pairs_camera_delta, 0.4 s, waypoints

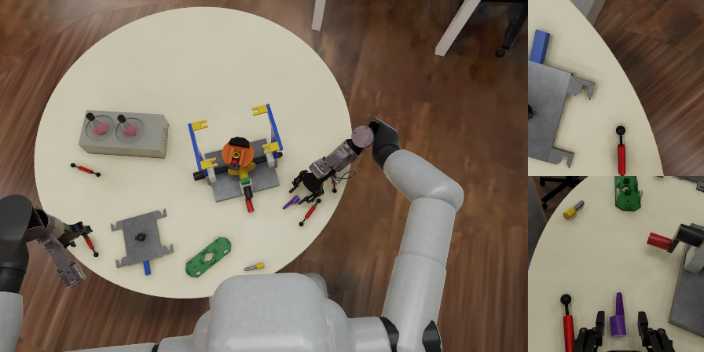R 102 55 1181, -68 63 37, -61 -77 20, 36. L -512 174 1107, 2 33 95, -81 55 -17, 33. Camera 1176, -2 -33 -94

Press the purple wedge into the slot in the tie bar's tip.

R: position x=+27 y=-21 z=+2 rotation rx=+4.2 ry=+4.0 rz=-6.3 grip=+1 | L: rotation rx=+0.0 ry=-0.1 rz=+0.1 grip=-1
